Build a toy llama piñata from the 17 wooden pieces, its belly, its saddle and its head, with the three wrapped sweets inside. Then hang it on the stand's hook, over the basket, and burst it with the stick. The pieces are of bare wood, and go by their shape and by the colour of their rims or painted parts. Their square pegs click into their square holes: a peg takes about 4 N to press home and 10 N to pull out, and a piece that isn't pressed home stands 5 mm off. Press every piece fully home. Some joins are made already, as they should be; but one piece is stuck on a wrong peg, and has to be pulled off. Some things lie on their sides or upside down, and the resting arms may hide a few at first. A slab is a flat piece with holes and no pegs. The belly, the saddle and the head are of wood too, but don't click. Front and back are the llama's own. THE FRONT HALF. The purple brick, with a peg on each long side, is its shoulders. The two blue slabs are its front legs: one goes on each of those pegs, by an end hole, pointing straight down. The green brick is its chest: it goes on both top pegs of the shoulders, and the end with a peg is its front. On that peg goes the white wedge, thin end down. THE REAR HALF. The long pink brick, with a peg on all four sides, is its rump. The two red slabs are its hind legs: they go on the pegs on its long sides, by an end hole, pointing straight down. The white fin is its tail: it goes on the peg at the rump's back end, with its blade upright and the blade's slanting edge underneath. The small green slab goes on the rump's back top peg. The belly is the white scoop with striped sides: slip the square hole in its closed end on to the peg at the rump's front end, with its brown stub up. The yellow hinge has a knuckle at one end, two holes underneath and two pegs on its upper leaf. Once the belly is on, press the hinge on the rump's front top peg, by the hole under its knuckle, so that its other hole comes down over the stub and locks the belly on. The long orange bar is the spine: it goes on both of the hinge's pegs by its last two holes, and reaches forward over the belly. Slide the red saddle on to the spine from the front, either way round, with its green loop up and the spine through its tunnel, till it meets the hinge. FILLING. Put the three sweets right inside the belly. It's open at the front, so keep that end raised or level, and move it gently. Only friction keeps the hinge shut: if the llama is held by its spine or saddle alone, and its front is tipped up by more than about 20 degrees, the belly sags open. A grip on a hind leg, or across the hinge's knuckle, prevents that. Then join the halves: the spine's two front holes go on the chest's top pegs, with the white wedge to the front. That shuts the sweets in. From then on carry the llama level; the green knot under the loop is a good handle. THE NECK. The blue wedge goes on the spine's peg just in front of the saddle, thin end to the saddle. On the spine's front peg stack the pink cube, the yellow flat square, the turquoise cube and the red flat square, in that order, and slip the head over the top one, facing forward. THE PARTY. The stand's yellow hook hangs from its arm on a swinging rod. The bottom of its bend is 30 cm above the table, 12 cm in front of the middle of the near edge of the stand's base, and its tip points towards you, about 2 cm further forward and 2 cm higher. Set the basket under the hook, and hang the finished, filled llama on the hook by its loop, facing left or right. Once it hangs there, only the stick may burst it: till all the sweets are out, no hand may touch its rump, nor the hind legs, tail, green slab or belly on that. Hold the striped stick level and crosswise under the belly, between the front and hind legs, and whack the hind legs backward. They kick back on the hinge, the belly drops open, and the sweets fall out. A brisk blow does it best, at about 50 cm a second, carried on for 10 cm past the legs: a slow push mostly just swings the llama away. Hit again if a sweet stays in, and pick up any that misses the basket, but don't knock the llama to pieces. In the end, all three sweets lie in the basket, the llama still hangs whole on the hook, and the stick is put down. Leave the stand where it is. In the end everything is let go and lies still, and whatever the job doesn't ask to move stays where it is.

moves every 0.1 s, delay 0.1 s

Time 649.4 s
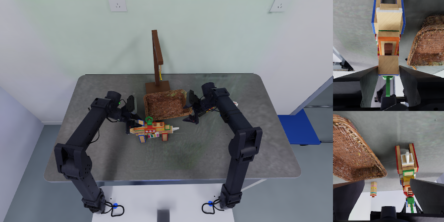C556 R522694373431572505486494401078 L466692360570571507490501600031

L503495498
L502496498
L502496498
L502496498
L502496498
L502496498
L502496499
L502496498
L502496498
L502497498
L502497498
L502496498
L502496498
L502497498
L502497498
L505497498500502497490
L507497498499504497490
L507498498499504497490
L504499498500502497490
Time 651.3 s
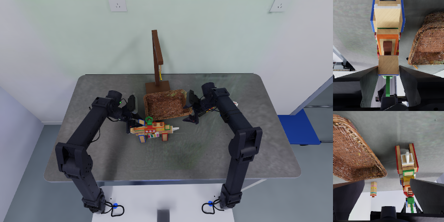C556 R522694373431572505486494401078 L467692360570571505492501600031

L503498498500501497490
L503497498
L502496498
L502496498
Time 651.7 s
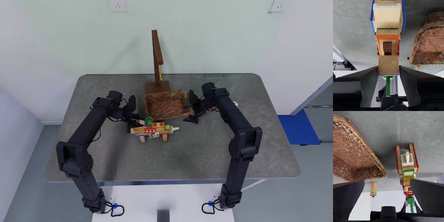C556 R522694373431572505486494401078 L468692360571570504493501600031

L502497498
L502497498
L502496498
L502496498
L502497498
L502497498
L502496498
L502496498
L502496498
L502497498
L502497498
L502496498
L502497498
L501492498
L501488498
L502492497
L503499496500502497490
L503500497500501497490
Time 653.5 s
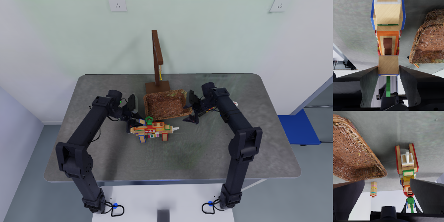C556 R522694373431572505486494401078 L468691360571570504493501600031

L503498498
L503496499
L503495499
L502495499
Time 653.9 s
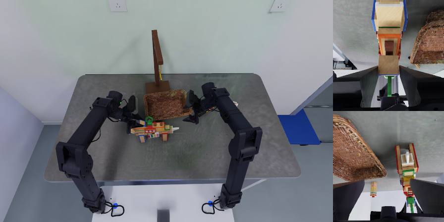C556 R522694373431572505486494401078 L468692359571570504493501600031

L502495499
L502495499
L502495499
L502495499
L501496499
L501498499
hold
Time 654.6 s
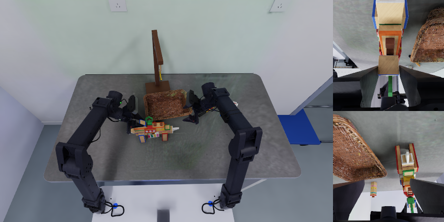C556 R522694373431572505486494401078 L469691359573569504494501600031

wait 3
L499501501
L499502502500500501490
L499502502
L499502502
L499504501
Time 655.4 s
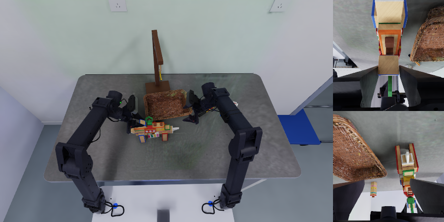C556 R522694373431572505486494401078 L469691359573568504494501600031

L498505501
L499506501
L499506501
L499506501
L499506501
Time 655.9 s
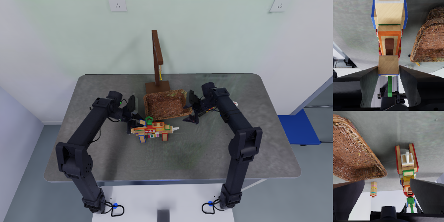C556 R522694373431572505486494401078 L469691359573568504494501600031

L499506501
L499506501
L499505501
L498504501
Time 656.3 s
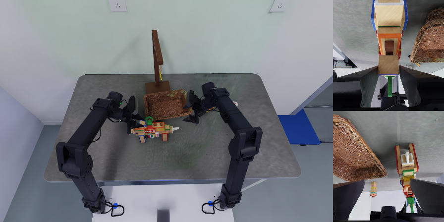C556 R522694373431572505486494401078 L469692359573568504494501600031

L498504501
L498504500
L498504500
L498504501
L498504501
L498504500
L498504500
L498504501
L498504501
L498504500
L498504500
L498500500
L498495500
L498496501
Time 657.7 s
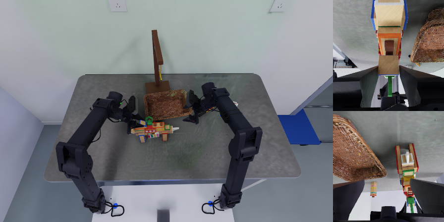C556 R522694373431572505486494401078 L469692359573568504494501600031

L498500501
L498503500
L498503501
L498503501
L498503501
L498503501
L498503501
L498502501
L498502501
L498502500
L499502500
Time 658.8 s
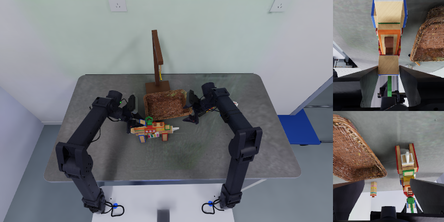C556 R522694373431572505486494401078 L469691359573568504494501600031

L499502501
L499502501
L498502500
L498502500
L499502501
L499502501
L498502500
L499503500
L499503501
L499503501
L499503501
L499503501
L499503501
L498503501
L499502501
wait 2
L499502500
hold
L499503500
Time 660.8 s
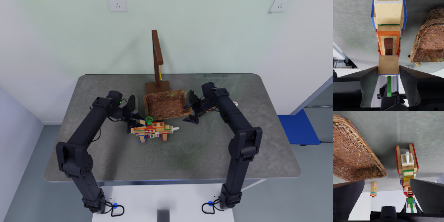C556 R522694373431572505486494401078 L469691359572569504494501600031

L500503500
L500503500
L500503500
L500503500
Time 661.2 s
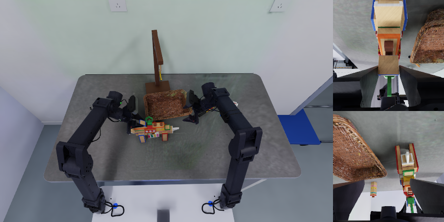C556 R522694373431572505486494401078 L469692359572569504494501600031

L500503500
L500504500
L500503499
L500502499
